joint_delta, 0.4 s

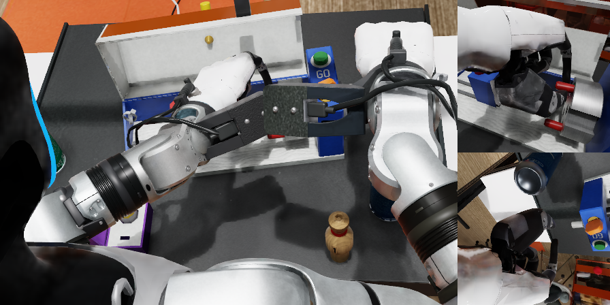R joints -18 -62 11 -21 -33 29 33, 367 -218 175, 30 12 -95, 95 0 30, 20, tips 11 87 182, 0 122 181, -11 83 117, -28 85 117, -46 87 119. L joints -53 -5 -44 36 20 42 13, 421 -96 87, 34 -51 -79, -94 -15 -31, 10, tips 6 -89 180, -4 -117 177, -16 -83 118, -33 -83 117, -51 -87 118. Camera -117 -199 740, 55 19 -81, 11 -98 -16

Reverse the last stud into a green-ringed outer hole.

R500500500500500500500512t500498501i500502501m500500500 L500500496495497502495525t500508503i500492503r500500500
